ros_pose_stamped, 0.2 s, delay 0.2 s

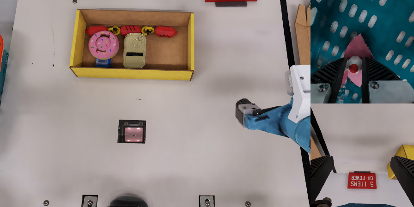R 275 -266 288, 54 4 -84, -7 100 0, 95. L 266 521 44, 16 8 -98, 46 -89 0, 19. Camera 122 -29 834, 27 1 -96, 0 -100 -1
right_pose: {position: {x: 0.2749, y: -0.2656, z: 0.2884}, orientation: {x: -0.031, y: 0.959, z: 0.010, w: 0.283}}
right_gripper: {position: 0.0954}
left_pose: {position: {x: 0.2658, y: 0.5212, z: 0.0435}, orientation: {x: -0.967, y: -0.236, z: -0.088, w: 0.021}}
left_gripper: {position: 0.0195}

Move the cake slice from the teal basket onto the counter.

right_gripper: {position: 0.0960}
left_pose: {position: {x: 0.2648, y: 0.5205, z: 0.0865}, orientation: {x: -0.967, y: -0.235, z: -0.094, w: 0.025}}
left_gripper: {position: 0.0000}
